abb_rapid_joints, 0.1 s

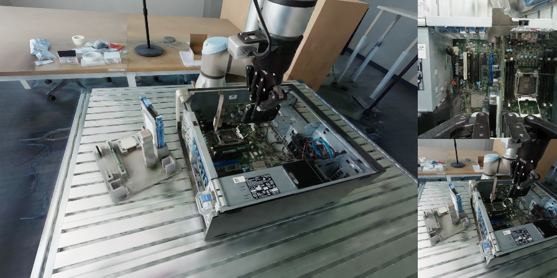R joints 64 -95 107 -100 -87 -116, 458 -60 249, -2 7 -100, -100 -1 2, 16. Camera 754 -300 504, -63 29 -72, 29 95 13
MoveAbsJ [63.9,-94.5,106.5,-99.9,-87.1,-115.7], vmax, fine, tool0;
g_MoveTo 15.6;

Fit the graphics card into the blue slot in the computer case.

MoveAbsJ [63.6,-93.8,109.6,-103.7,-87.1,-116.1], vmax, fine, tool0;
g_MoveTo 0.0;
